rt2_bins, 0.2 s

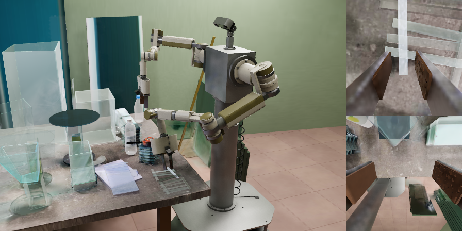R 424 -286 253, 0 0 -100, 0 -100 0, 83. L 412 137 21, -5 35 -94, 99 15 0, 32. Camera 945 1676 913, -32 -88 -34, -94 34 0

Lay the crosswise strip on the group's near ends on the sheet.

0 128 128 128 128 128 128 0 128 128 128 128 129 128 246
